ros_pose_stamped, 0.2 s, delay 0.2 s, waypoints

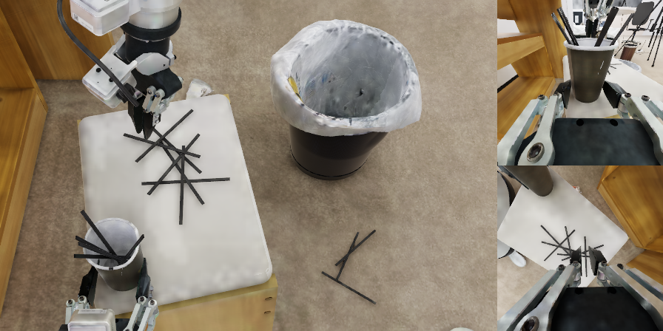R 553 -30 499, 0 22 -98, 98 17 4, 14. L 434 95 455, 75 -62 -23, -64 -77 0, 56. Camera 130 149 1138, 39 -33 -86, -64 -77 0
right_pose: {position: {x: 0.5530, y: -0.0298, z: 0.4987}, orientation: {x: -0.637, y: -0.763, z: -0.085, w: 0.071}}
right_gripper: {position: 0.0139}
left_pose: {position: {x: 0.4339, y: 0.0946, z: 0.4551}, orientation: {x: 0.737, y: -0.267, z: 0.584, w: 0.212}}
left_gripper: {position: 0.0558}

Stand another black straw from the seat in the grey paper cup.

right_pose: {position: {x: 0.5617, y: -0.0319, z: 0.4767}, orientation: {x: -0.617, y: -0.786, z: -0.026, w: 0.033}}
right_gripper: {position: 0.0140}
left_pose: {position: {x: 0.4336, y: 0.0942, z: 0.4555}, orientation: {x: 0.737, y: -0.266, z: 0.584, w: 0.212}}
left_gripper: {position: 0.0507}
